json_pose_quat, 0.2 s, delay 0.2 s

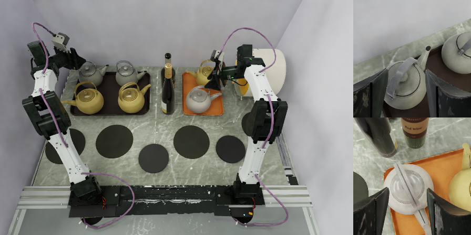R 469 -177 194, 24 86 -45, 96 -28 -2, 50. L 602 438 199, 86 -43 -28, -43 -90 4, 49. Camera -171 -6 925, 52 -3 -85, -1 -100 3
{"right": {"position": [0.469, -0.177, 0.194], "rotation": [0.320, -0.684, -0.509, -0.414], "gripper": 0.050}, "left": {"position": [0.602, 0.438, 0.199], "rotation": [0.149, 0.781, -0.166, 0.583], "gripper": 0.049}}

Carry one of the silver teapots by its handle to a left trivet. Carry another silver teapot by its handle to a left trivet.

{"right": {"position": [0.467, -0.171, 0.201], "rotation": [0.332, -0.674, -0.510, -0.418]}, "left": {"position": [0.605, 0.445, 0.202], "rotation": [0.150, 0.776, -0.183, 0.585], "gripper": 0.050}}
